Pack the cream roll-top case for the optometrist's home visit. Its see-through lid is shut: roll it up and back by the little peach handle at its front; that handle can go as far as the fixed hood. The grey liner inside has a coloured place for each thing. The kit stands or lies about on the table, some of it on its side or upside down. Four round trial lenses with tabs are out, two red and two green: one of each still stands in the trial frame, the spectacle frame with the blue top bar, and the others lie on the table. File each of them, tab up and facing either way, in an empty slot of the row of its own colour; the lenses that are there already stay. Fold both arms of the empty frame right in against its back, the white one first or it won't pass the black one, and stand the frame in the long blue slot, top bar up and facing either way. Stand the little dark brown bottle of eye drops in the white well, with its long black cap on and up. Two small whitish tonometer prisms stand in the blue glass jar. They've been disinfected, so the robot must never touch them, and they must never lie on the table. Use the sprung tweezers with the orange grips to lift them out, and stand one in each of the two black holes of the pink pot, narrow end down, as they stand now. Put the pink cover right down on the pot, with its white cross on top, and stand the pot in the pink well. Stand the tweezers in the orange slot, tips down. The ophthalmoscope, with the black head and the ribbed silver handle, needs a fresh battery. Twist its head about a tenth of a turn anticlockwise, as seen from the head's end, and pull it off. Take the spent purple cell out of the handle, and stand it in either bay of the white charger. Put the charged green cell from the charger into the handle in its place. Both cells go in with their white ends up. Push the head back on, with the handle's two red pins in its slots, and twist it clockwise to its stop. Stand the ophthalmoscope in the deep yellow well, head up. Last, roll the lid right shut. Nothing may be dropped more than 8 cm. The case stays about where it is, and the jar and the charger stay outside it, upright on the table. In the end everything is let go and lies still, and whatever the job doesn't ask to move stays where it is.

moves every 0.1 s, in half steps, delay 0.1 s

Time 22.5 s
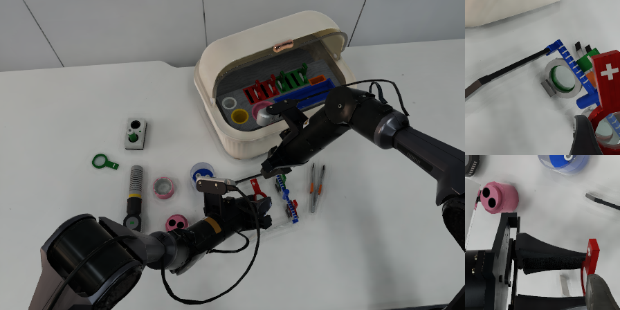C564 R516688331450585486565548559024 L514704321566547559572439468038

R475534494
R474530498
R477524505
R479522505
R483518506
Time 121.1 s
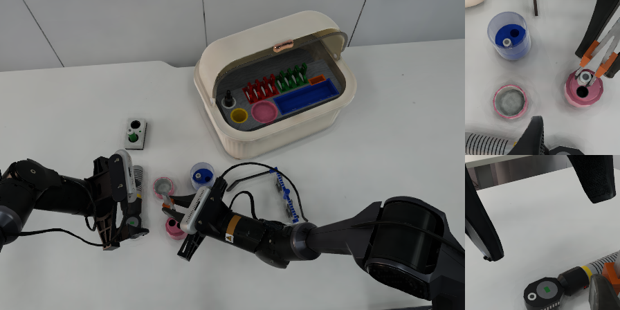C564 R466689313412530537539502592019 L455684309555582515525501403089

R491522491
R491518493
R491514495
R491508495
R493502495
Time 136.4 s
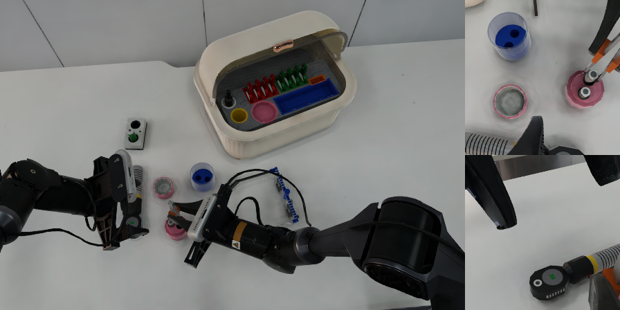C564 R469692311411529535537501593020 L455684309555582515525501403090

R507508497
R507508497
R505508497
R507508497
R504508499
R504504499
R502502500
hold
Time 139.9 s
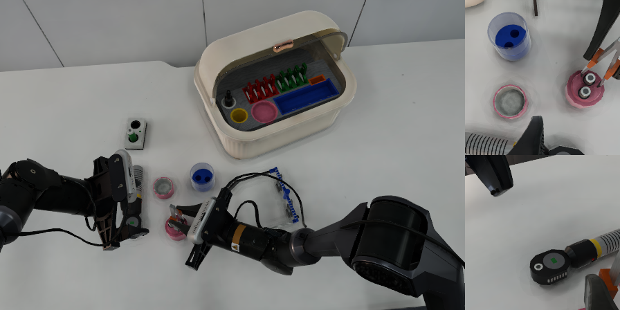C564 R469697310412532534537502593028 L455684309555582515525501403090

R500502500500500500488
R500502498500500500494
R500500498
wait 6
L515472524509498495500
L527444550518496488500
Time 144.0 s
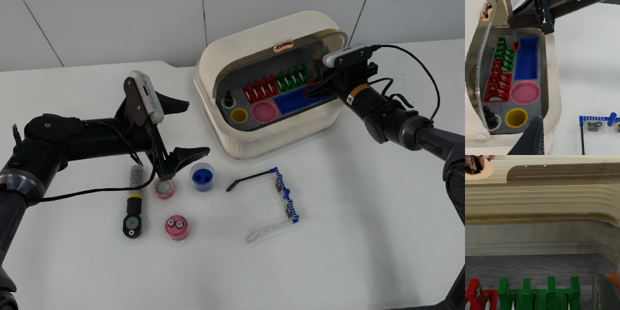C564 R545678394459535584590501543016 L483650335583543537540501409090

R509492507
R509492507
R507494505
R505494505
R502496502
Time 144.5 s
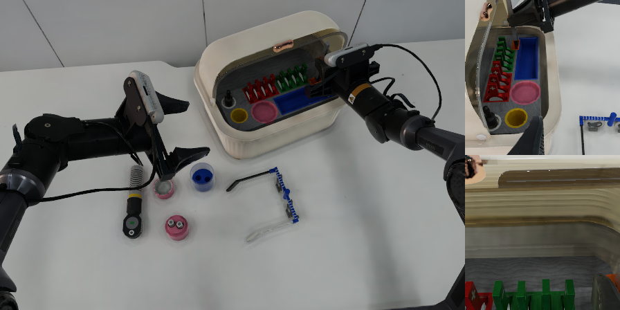C564 R546677395460534585590501543016 L483650335583543537540501409090

hold
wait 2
R501500504
R501502506
R501510506
R499516504498502500500
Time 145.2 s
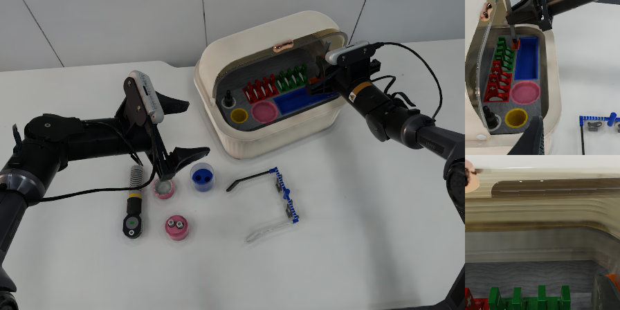C564 R546677396460533586591500542016 L483650335583543537540501409090

R500520502
R498520502496500499500
R496514499
R496514497
R496516497
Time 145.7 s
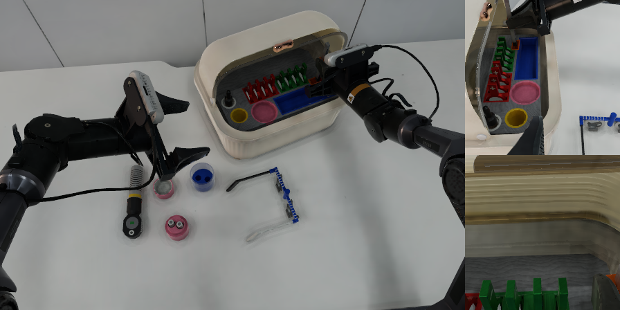C564 R547680397461534585591501541016 L483650335583543537540501409090

R497518495
R499520496500498500500
R499524496
R501524494
R501530492498500500500
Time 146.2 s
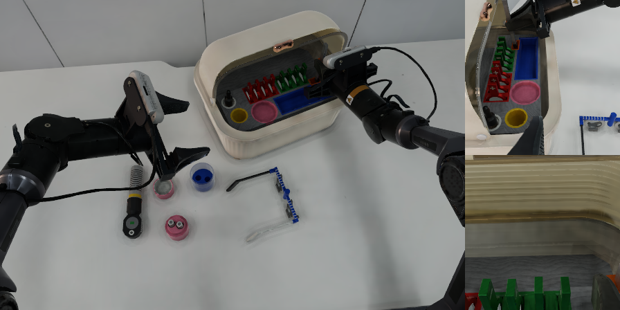C564 R546681397460533586591501542016 L483650335583543537540501409090

R501530492
R501528492
R501528492498500500500
R501528492
R501528492
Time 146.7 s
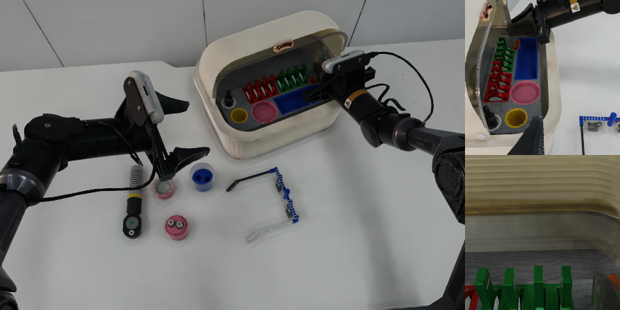C564 R546684397460532586591501542016 L483650335583543537540501409090

R503522490
R503518490
R501514492
R501514492
R501514492
R501512492
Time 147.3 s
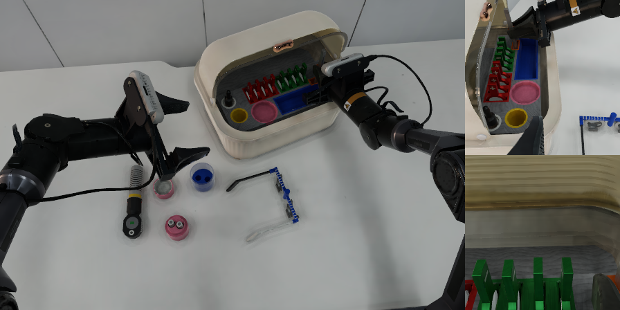C564 R546686397460531586591500542016 L483650335583543537540501409090

R501512494
R501510496
R500506498
R500506498
R500504498
R500504498
R500504500
hold
R500502500500500500516
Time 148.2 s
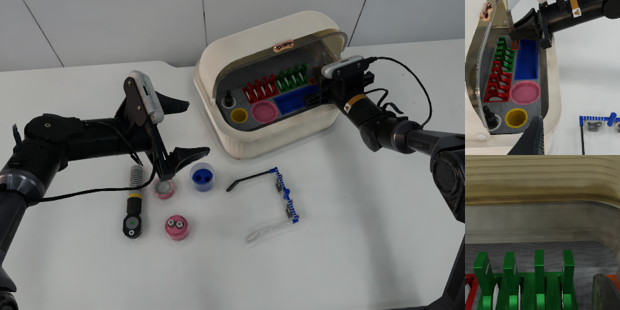C564 R546687396460532586591501542016 L483650335583543537540501409090

R500502500500500500516
R500500500500500500508
R500496502
R500494502
R500494502
R509488481 L477526503483492508500
R518482458 L455552506466484515500
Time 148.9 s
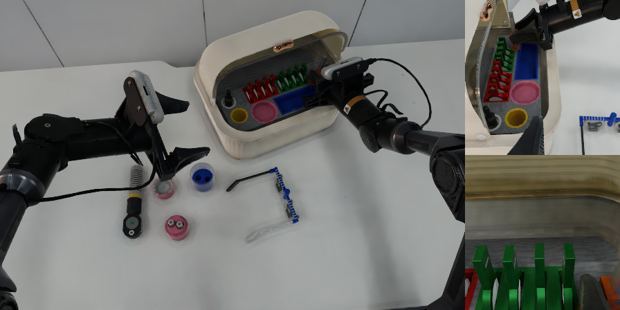C564 R546688395460533585591501542031 L483651335583543537541500409090

R523476451 L439586503448476527495
R520468456506498501500 L433610501436472535495
R512470475508498501500 L440622498433470543492
R504476488508498501500 L446628496435468547492
R498480498506496501500 L454630497440468552492
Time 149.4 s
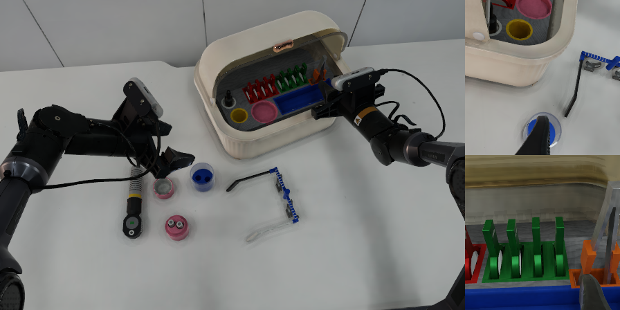C564 R551687388461535585591502541031 L473668334566570527557476421081

R496482499506496501500 L458632498443466557493
R496482499506498501500 L453634503453464562492
R496484499506498501500 L450632509461462563493
R498486500 L446620511471466561493
R498492500 L446608512480468556500
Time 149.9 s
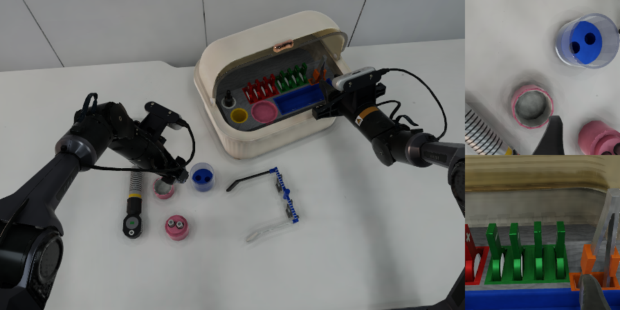C564 R551685387460534585591501542031 L465695332529596505582478447067

R498496500 L450584509488476545500
L456564510493482535500
L471536508499490522500
L483514508502496512500
L491502509503500507500
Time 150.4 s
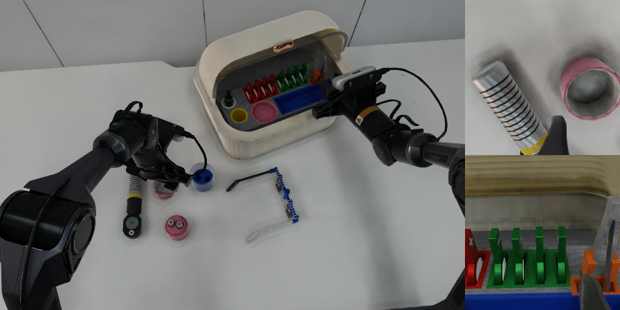C564 R550684387460533586591501542031 L458710332503600498592496462065

L493500507
L493500505
L493502503
L495502503
hold
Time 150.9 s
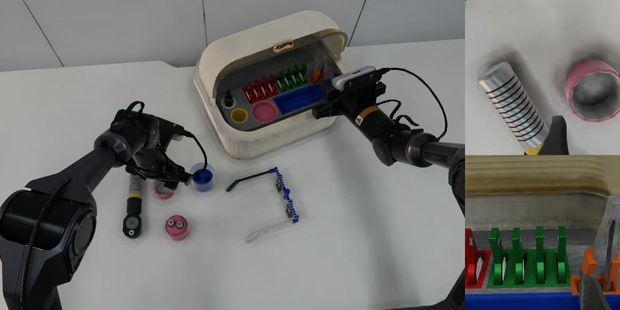C564 R550684387460533586591501542031 L457710333501600499592498462065

hold
hold
hold
L500522502
L500540502
L500542502
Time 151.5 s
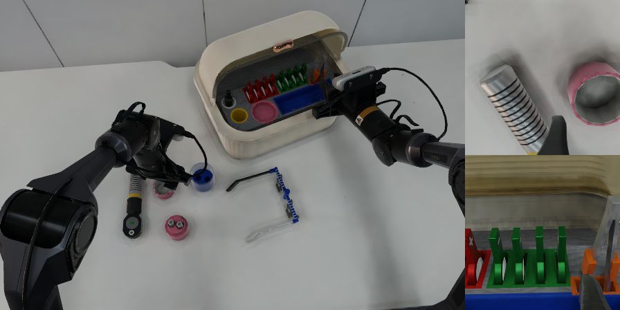C564 R550684387460533586591501542031 L457712334501600499592499461065

L499542496
L497538493
L497534492
L497528492
L497524492
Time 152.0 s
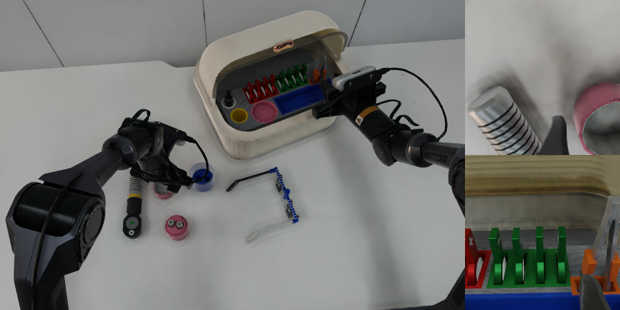C564 R550684387460533586591501542031 L457719335501600500592499461065

L497522492
L497524492
L497524490
L495522489
L495514489
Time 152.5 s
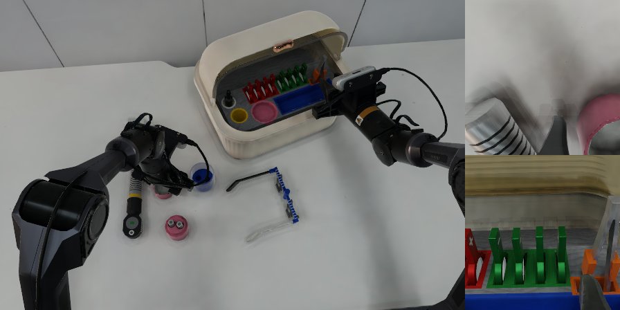C564 R550684387460533586591501542031 L458723335501600500592499461065

L495508489
L495506489498502500495
L495506489498502500495
L495504491498502502492
L497502493498500500492
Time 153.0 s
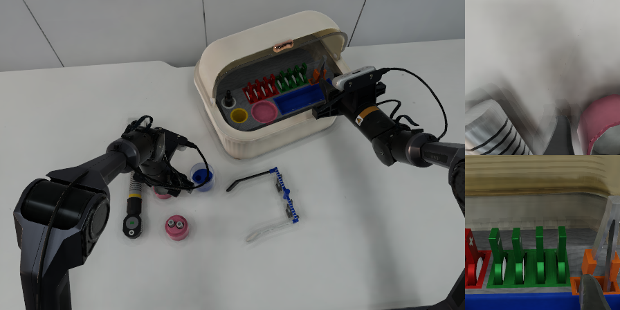C564 R550684387460533586591501542031 L457724334501600500592499461059

L499500496500500500492
L499500496500500500492
L498500500500500500492
L499496504502500500492
L499496504502500500492
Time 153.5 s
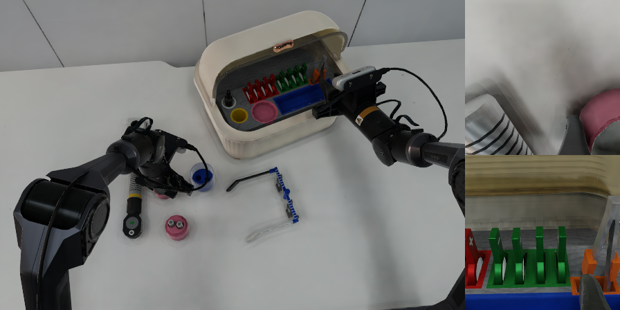C564 R550684387460533586591501542031 L457725333501600499592499461047

L500498502502500500495
L500498502502500500506
hold
hold
hold
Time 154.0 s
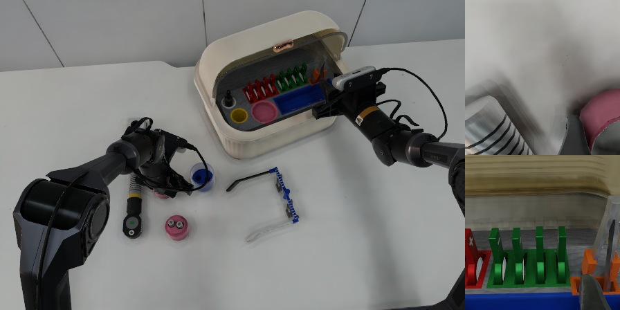C564 R550684387460533586591501542031 L457725334501600500592499461047

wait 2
R514494498487516506500 L500474500
R527488496476530513500 L500450498
R529488482456542524509 L501442490504498499500
R521492467445546535509 L501448482508494499500
R489494448435538543510 L511456477527488492500
R461494434432528551506 L522460475546482486500
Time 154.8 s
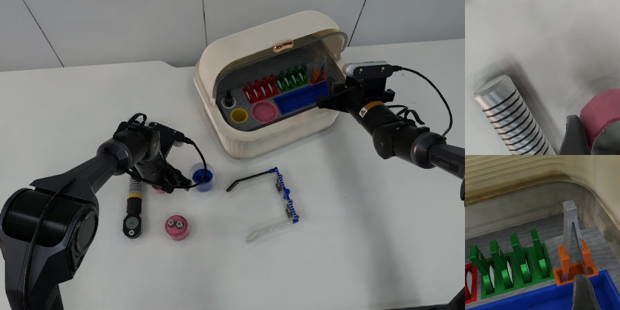C564 R555682384474547584596519519041 L457715333502600506593501462047

R429494417432514555507 L547450499564480473500
R410494406431506557505 L564440519574480462500
R392490396433498559507 L583424530574484450500
R382486390435490559505 L578422531566488451500
R414488423458490540500 L563436523546494458500
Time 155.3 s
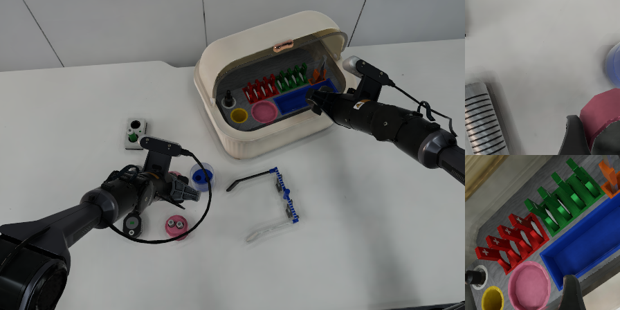C564 R541680366460569560583555491052 L467705332518586548596495473047

R414482421460484539500 L572428508542498447500
R406476410456480542500 L586416494544502435500
R391466386446476551507 L594398475543506425500
R387460373444472555507 L590384462542510419500
R393454370441472556507 L574388448531512424500
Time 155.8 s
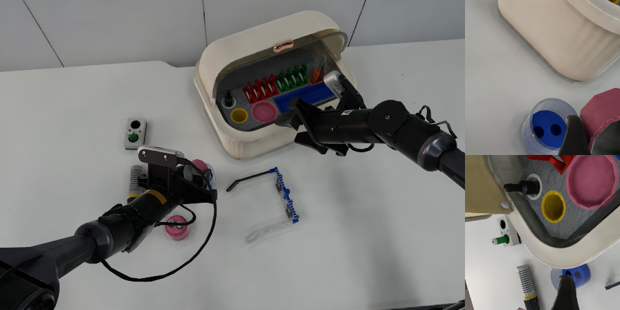C564 R523677348435569533564572475058 L482690332545554571589467469047

R400452367439470558500 L560396436524514429500
R417456375442472552500 L543414439516514444500
R431458389447474549500 L530430446512512455500
R450468412454480538500 L519456468508508473500
R461476430461484533500 L510478485504504486500
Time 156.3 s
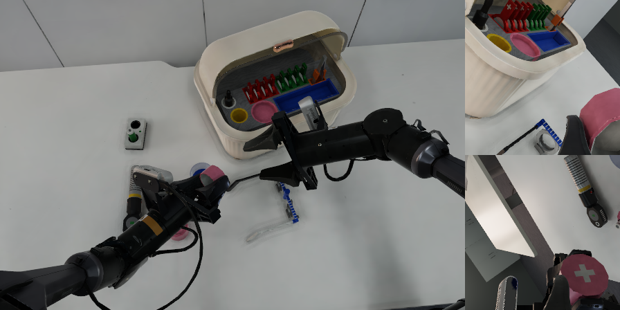C564 R507668326412548500542578455063 L492672321566521572566439457047

R474484454475488521500 L507490497503502494500
R484490471486490514500 L504494499
R490494484493492507500 L504496499
R492496487493494505500 L504496499
R492496489493494505500 L504498499
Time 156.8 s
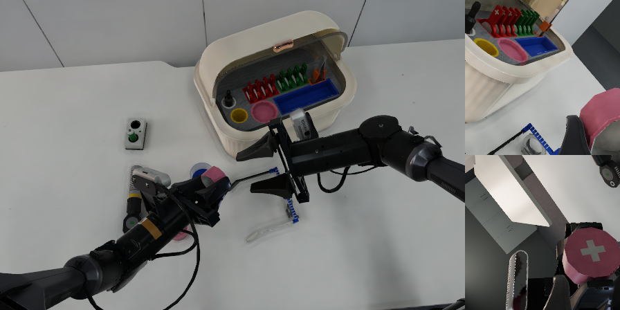C564 R504666320408539492537577447063 L493671320567517572564438455047

R492496489493494505500
R493496491495496505500
R495494495
R496496497
hold
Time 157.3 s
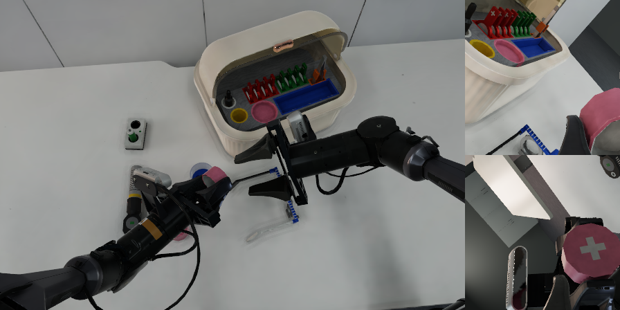C564 R503666319408537489537576446063 L493670320568516572563437454047

hold
hold
hold
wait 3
R480506501
R462510501502498498500
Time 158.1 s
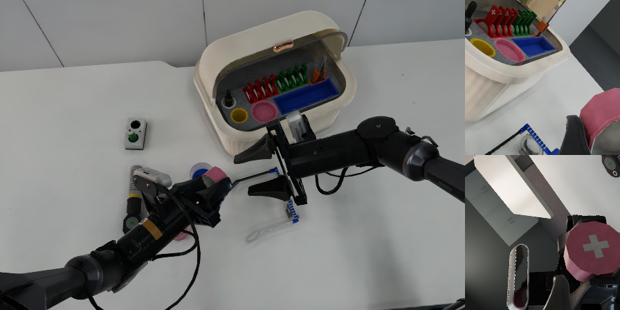C564 R502666319408536489536576446063 L493670320568516572563437454047

R459510504
R462508509506502499500
R468508512504504499500
R472508510504504499500
R478506511504504499500
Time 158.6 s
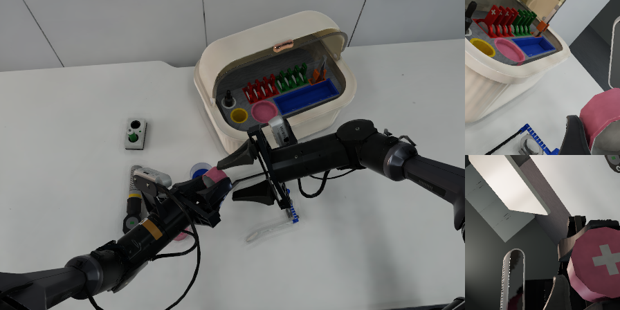C564 R495668317408537486538576447063 L493670320568516572563437454047

R480504511504504499500
R482504512504504499500
R482504512
R482506510
R484504510
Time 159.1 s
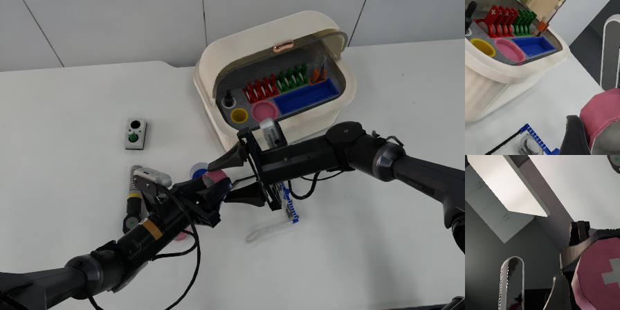C564 R491670317408537486538576447063 L493670320568516572563437454047

R490502511
R496500514
R498498514504504501495
R498498512504504501495
R498498512504504499492
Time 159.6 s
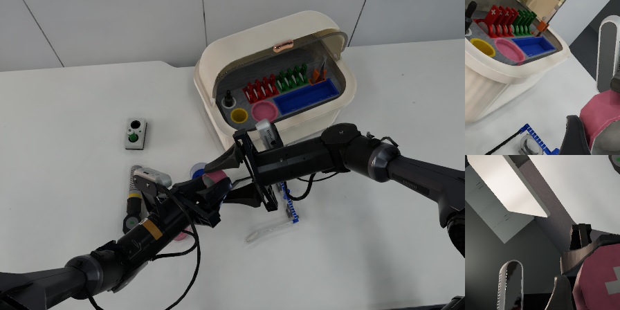C564 R490670317408537487538576447060 L493670320568516572563437454047

R499498510502504498492
R499498506502502498492
R500500502500500500492
R500500500500500500492
R500498498500500500492
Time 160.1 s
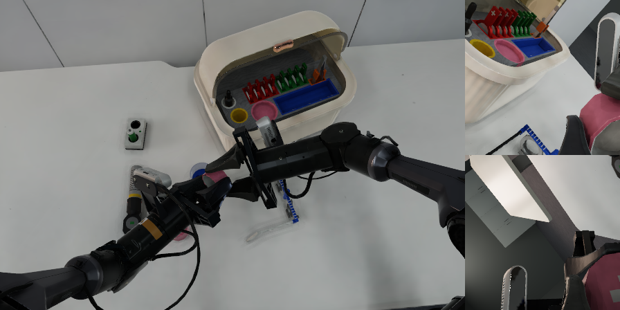C564 R489670318408538489538577448047 L493670320568516572563437454047

R500498498500500500495
R500498500500500500495
R500498500500500500506
hold
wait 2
L500500500500500500516
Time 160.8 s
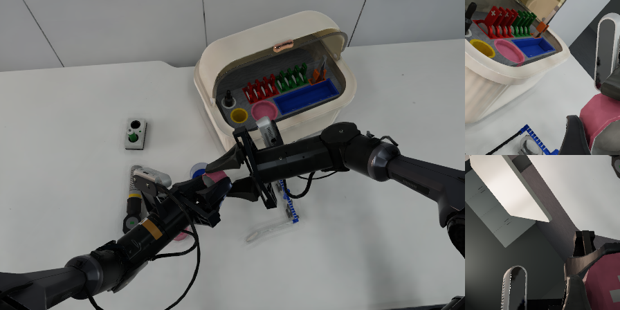C564 R489670318408538489538577448047 L493670320568516572563437454047

L500500500500500500516
L500500500500500500509
hold
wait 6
L480498481
L461494462
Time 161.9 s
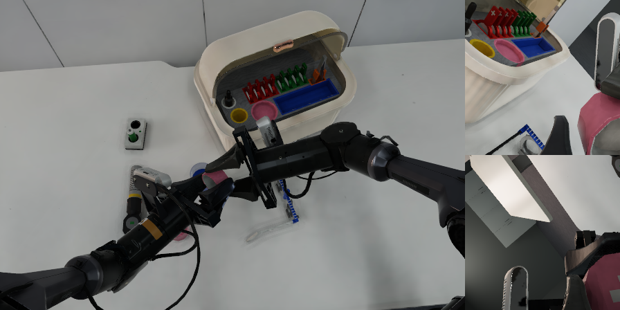C564 R489670318408537489537576447047 L493670319568516572563437454062

R493500503521496495500 L448488456501496510500
R485500506540494488500 L443482462505494521500
R478504513559490480500 L430484466506486545507
R475510519570490476500 L416492466505480565507
R477522523577490471500 L394502447499480577511
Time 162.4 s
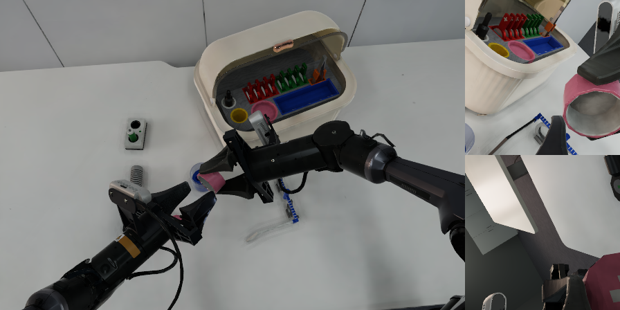C564 R487670319411546494545583468047 L483666312563523575573449455067

R478532525579488469500 L383510429491480576508
R481542523579486467500 L384520409483484566510
R483548522577486467500 L387528397477490559507
R483558518575482466500 L401534389475498549509
R484566514575480466500 L418538379472508538506
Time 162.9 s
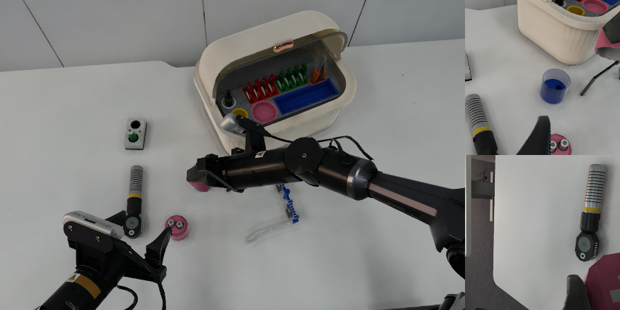C564 R482676322422561514563575520047 L460667295536551578593487465083

R483574506574476464500 L439540386474512529505
R484578496574474464500 L448538398476514525500
R482578487574470466500 L461532418479512517500
R476574482573468468500 L473526432484512512500
R470568471573462472500 L486514458491508507500
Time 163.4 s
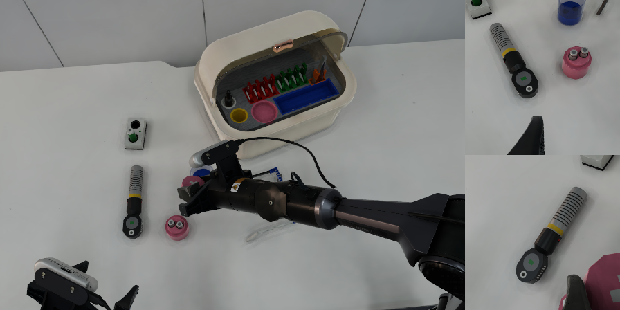C564 R477688321431565533567538564047 L448674274529569567592500460089

R465562465572460476500 L495504477495506503500
R462554456565460483500 L499496490
R462546454559462486500 L501494496
R471540460546470492500 L501494496
R478538469535476495500 L500494498
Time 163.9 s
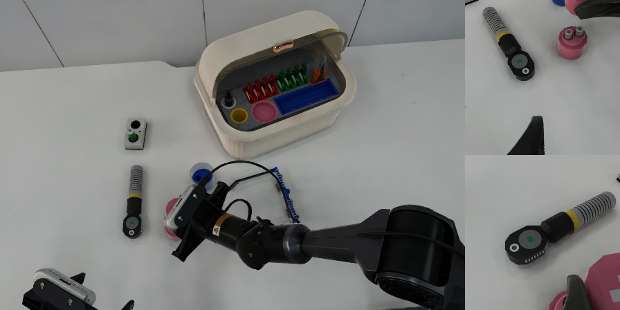C564 R468698313429557541546495588047 L447676270530571563590501456089

R488546482521486497500 L500496498
R495552489512492498500
R503542496
R506526499
R506516499
